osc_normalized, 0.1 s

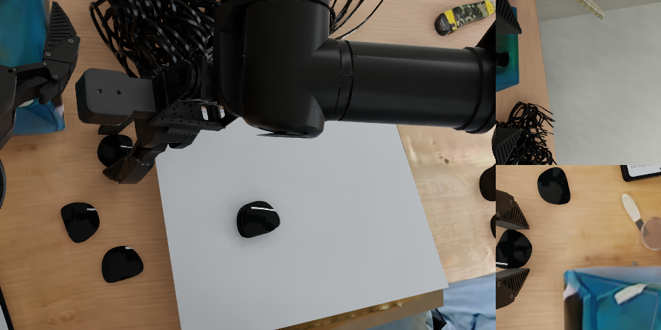R 392 107 13, -3 31 -95, 100 8 0, 52. L 482 239 240, 95 -13 -30, -14 -99 0, 108. Camera 153 196 759, 26 -34 -90, -10 -94 33

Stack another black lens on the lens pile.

[0.006, -0.001, 0.064, 0.000, 0.000, 0.000, 0.17, 0.000, 0.000, 0.000, 0.000, 0.000, 0.000, -1.00]
